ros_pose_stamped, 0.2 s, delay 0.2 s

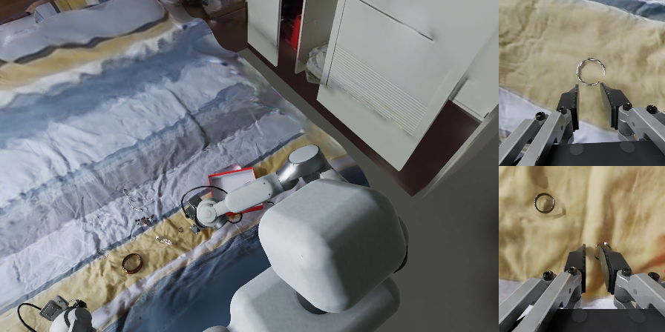R 505 55 16, 31 9 -95, 25 -97 -1, 18. L 465 564 51, 48 21 -85, 41 -91 1, 23. Camera -45 176 1228, 47 -32 -82, -56 -83 0
right_pose: {position: {x: 0.5045, y: 0.0552, z: 0.0156}, orientation: {x: -0.979, y: -0.125, z: -0.162, w: 0.026}}
right_gripper: {position: 0.0182}
left_pose: {position: {x: 0.4652, y: 0.5636, z: 0.0505}, orientation: {x: -0.941, y: -0.203, z: -0.266, w: 0.054}}
left_gripper: {position: 0.0234}

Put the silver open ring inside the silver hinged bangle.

right_pose: {position: {x: 0.5022, y: 0.0519, z: 0.0106}, orientation: {x: -0.979, y: -0.124, z: -0.158, w: 0.022}}
right_gripper: {position: 0.0187}
left_pose: {position: {x: 0.4616, y: 0.5784, z: 0.0495}, orientation: {x: -0.940, y: -0.204, z: -0.267, w: 0.055}}
left_gripper: {position: 0.0222}
